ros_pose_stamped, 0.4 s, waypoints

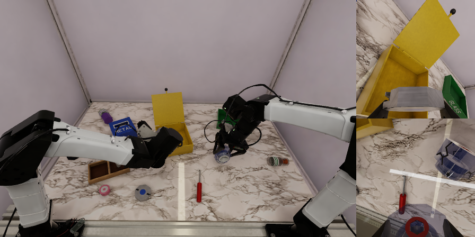R 245 -177 125, -4 36 -93, 4 -93 -36, 61. L 317 56 145, 92 -4 -38, 27 -64 72, 58. Camera -163 4 643, 76 -1 -65, 0 -100 2
right_pose: {position: {x: 0.2447, y: -0.1770, z: 0.1247}, orientation: {x: -0.983, y: -0.021, z: 0.016, w: 0.182}}
right_gripper: {position: 0.0609}
left_pose: {position: {x: 0.3171, y: 0.0555, z: 0.1452}, orientation: {x: 0.756, y: 0.343, z: 0.497, w: 0.252}}
left_gripper: {position: 0.0579}

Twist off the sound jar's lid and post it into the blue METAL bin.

right_pose: {position: {x: 0.1653, y: -0.2313, z: 0.0821}, orientation: {x: -0.995, y: 0.097, z: 0.004, w: 0.037}}
right_gripper: {position: 0.0198}
left_pose: {position: {x: 0.3768, y: 0.1662, z: 0.1524}, orientation: {x: 0.807, y: 0.300, z: 0.500, w: 0.097}}
left_gripper: {position: 0.0165}
